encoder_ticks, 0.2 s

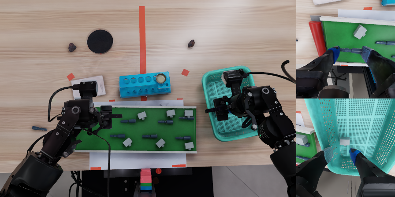R joints 24 48 -44 76 61 -7 -69, 250 -235 62, -1 11 -99, 13 -98 -11, 36. L joints -15 -29 36 93 -33 34 87, 232 142 78, 1 0 -100, 1 -100 1, 45. Camera 159 3 856, 16 -2 -99, -3 -100 1
2327,2591,1546,2917,2746,1974,1260,36,1876,1716,2456,3104,1677,2431,3041,45

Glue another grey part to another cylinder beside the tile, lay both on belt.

2330,2581,1542,2898,2743,1978,1268,37,1870,1711,2465,3104,1667,2440,3039,34
